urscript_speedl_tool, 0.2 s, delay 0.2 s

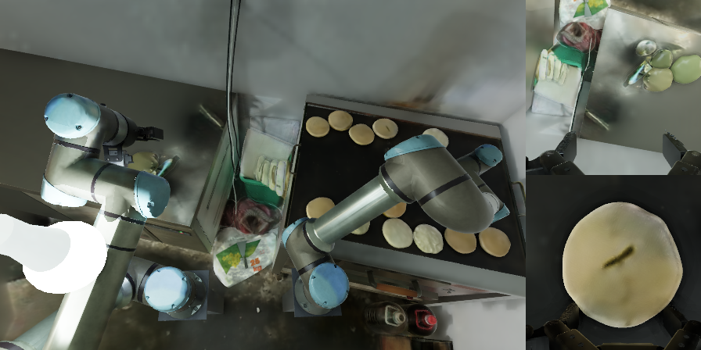R 757 1089 481, 0 100 0, 91 0 40, 88. L -325 659 452, -2 88 47, -100 0 -5, 88. Camera 1094, 2 89 46, 100 -2 0

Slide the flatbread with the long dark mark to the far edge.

speedl(in_tool([0.063, -0.004, 0.002, -0.01, 0.00, 0.12]), a=5) # right
rq_move(0) # right
speedl(in_tool([0.000, 0.000, 0.000, 0.00, 0.00, 0.00]), a=5) # left
rq_move(0) # left
